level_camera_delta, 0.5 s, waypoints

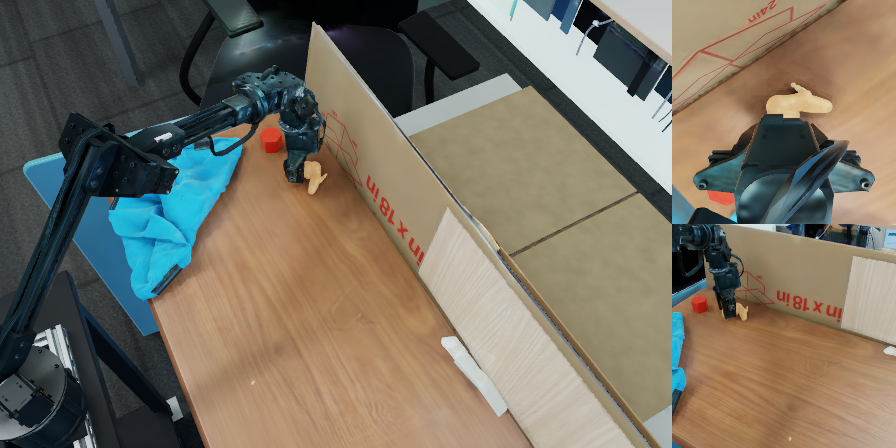R -60 686 553, 2 100 1, -7 1 -100, 28. Camera 704, 0 84 55, 100 0 0

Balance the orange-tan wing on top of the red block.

R492461505499495501487
